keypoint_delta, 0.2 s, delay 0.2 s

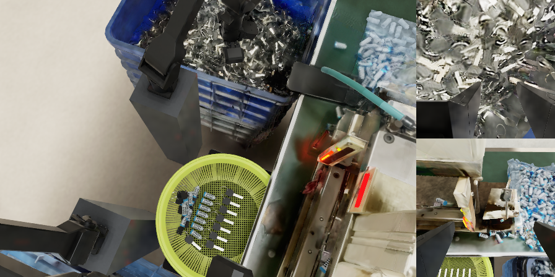R 50 480 -159, 72 63 -29, -37 0 -93, 86. L 70 953 581, -2 100 -2, 14 -2 -99, 39. Camera 767, 0 97 26, 100 0 0

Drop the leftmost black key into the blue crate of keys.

R500500500500499500500500500 L501464501499501505500501496
